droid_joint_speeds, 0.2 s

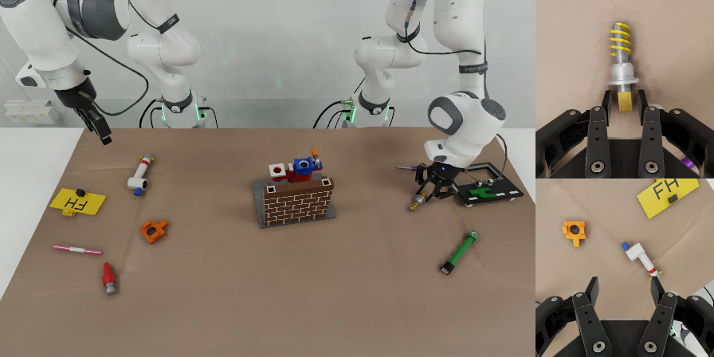R joints -3 -14 -4 -116 -1 102 39, 481 -463 296, 0 -1 -100, -70 -72 1, 66. L joints -7 1 13 -144 -19 148 78, 473 480 16, 9 -14 -99, -78 -63 2, 33. Camera 1058 -40 876, -60 1 -80, 0 100 1

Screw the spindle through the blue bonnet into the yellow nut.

[0.00, 0.00, 0.00, 0.00, 0.00, 0.00, 0.00, 0.25, 0.00, 0.00, 0.00, 0.00, -0.01, 0.00, 0.02, 0.66]
